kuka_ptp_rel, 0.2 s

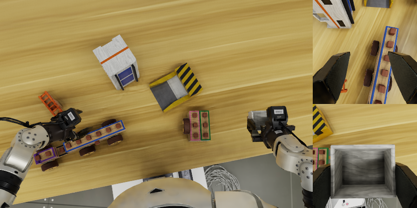R joints 44 -62 -53 -36 111 69 -36, 167 -307 197, 54 -10 -84, -16 -99 2, 63. L joints -46 90 -72 -12 -56 12 -36, 261 171 162, 28 -57 -77, -91 -43 -1, 51. Camera 126 -11 894, 19 -4 -98, -18 -98 0

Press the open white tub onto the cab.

R: PTP_REL {A1 -1.72, A2 -3.68, A3 12.43, A4 -3.02, A5 -1.47, A6 -10.49, A7 -4.29}
R: GRIP(23.0)
L: GRIP(51.3)
